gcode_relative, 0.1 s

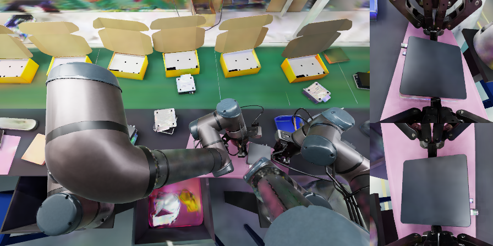R 201 -398 35, -21 20 -96, 93 -25 -25, 0. L 222 -275 27, -35 -43 -83, -93 25 26, 0. Camera 72 5 750, 39 0 -92, 0 -100 0

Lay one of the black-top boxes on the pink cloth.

T1 G91 G1 X0.3 Y-0.4 Z-0.5 A0.0 B0.0 C0.0 S0.0
T2 G91 G1 X-0.3 Y0.2 Z-0.5 A0.0 B0.0 C0.0 S0.0
